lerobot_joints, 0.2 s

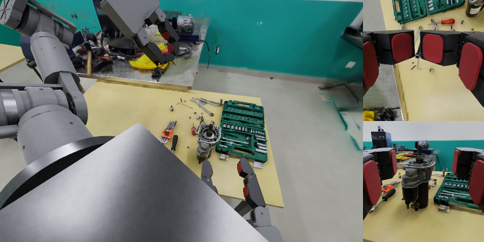R joints 103 -71 -11 105 -88 -51 -81, 380 114 207, 66 75 4, 75 -66 -1, 106. L joints -61 21 19 -81 -120 102 53, 530 511 370, 39 -35 -85, -91 -28 -31, 2. Torso joints 476. Base. Head 46 48. Camera 118 44 690, 47 48 -75, 71 -70 0
{"right_j1.pos": 102.7, "right_j2.pos": -71.4, "right_j3.pos": -11.4, "right_j4.pos": 105.3, "right_j5.pos": -87.9, "right_j6.pos": -51.5, "right_j7.pos": -81.4, "right_grip.pos": 100, "left_j1.pos": -60.9, "left_j2.pos": 21.3, "left_j3.pos": 18.7, "left_j4.pos": -80.6, "left_j5.pos": -120.4, "left_j6.pos": 102.0, "left_j7.pos": 53.3, "left_grip.pos": 2, "t1.pos": 476.2, "forward.pos": 0.0, "left.pos": 0.0, "turn_left.pos": 0.0, "pan.pos": 45.7, "tilt.pos": 48.3}

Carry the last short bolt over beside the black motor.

{"right_j1.pos": 102.7, "right_j2.pos": -71.4, "right_j3.pos": -11.4, "right_j4.pos": 105.3, "right_j5.pos": -87.9, "right_j6.pos": -51.5, "right_j7.pos": -81.4, "right_grip.pos": 99, "left_j1.pos": -56.2, "left_j2.pos": 32.9, "left_j3.pos": 16.8, "left_j4.pos": -78.1, "left_j5.pos": -121.6, "left_j6.pos": 101.1, "left_j7.pos": 46.6, "left_grip.pos": 0, "t1.pos": 476.2, "forward.pos": 0.0, "left.pos": 0.0, "turn_left.pos": 0.0, "pan.pos": 45.7, "tilt.pos": 48.3}
